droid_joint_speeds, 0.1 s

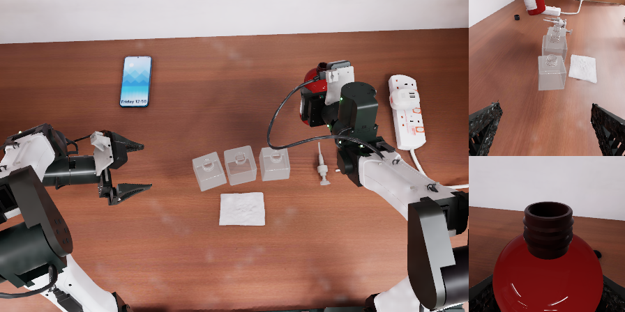R joints 9 98 51 23 -3 1, 480 -167 161, 89 19 -42, 19 -98 -4, 65. L joints 22 113 70 -69 63 114, 324 220 122, 19 -89 -42, -98 -21 1, 86. Camera 12 24 899, 39 0 -92, -3 -100 -1

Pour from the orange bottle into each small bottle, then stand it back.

[-0.05, 0.33, 0.00, 0.37, 0.03, -0.02, 0.39, 0.00, 0.00, 0.00, 0.00, 0.00, 0.00, 0.01]
